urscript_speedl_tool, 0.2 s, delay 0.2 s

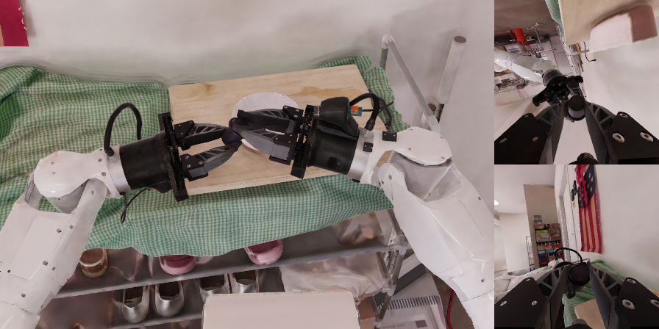R -5 623 637, -96 -15 21, 20 12 97, 29. L -33 644 637, 96 -19 21, -24 -19 95, 28. Camera 1083, -1 74 67, 100 1 0

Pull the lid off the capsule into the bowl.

speedl(in_tool([-0.002, -0.001, 0.000, -0.01, -0.01, 0.02]), a=5) # right
rq_move(255) # right
speedl(in_tool([-0.003, -0.006, 0.000, 0.00, 0.00, 0.00]), a=5) # left
rq_move(123) # left
